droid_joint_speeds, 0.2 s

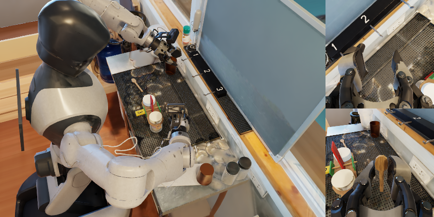R joints 67 -40 -87 -116 -8 -25 -43, 417 -134 206, 38 92 -10, 92 -38 4, 21. L joints -75 -52 60 -117 -34 5 -10, 499 96 275, 69 -48 -54, -65 -74 -17, 43. Camera 106 -749 1082, 22 58 -78, 93 -36 0

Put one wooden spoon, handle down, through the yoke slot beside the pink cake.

[-0.04, 0.22, -0.07, 0.05, -0.68, -0.44, -0.38, 1.00, -0.02, 0.13, 0.08, -0.04, -0.44, 0.44, -0.07, 0.64]
